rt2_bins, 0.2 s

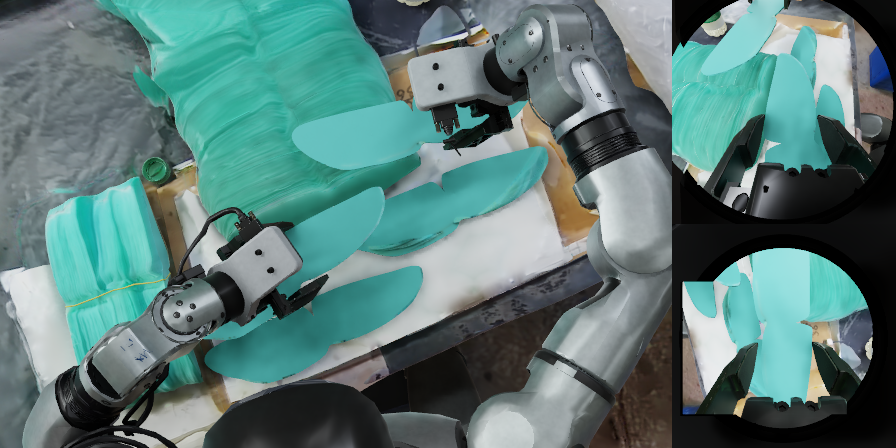R 322 -197 95, -2 46 -89, 99 -9 -7, 63. L 220 -8 82, 21 -74 -64, -96 -29 2, 62. Camera 147 -45 854, 12 -1 -99, -28 -96 -3

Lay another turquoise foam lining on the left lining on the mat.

0 108 121 128 128 128 133 93 112 120 127 127 129 119 94
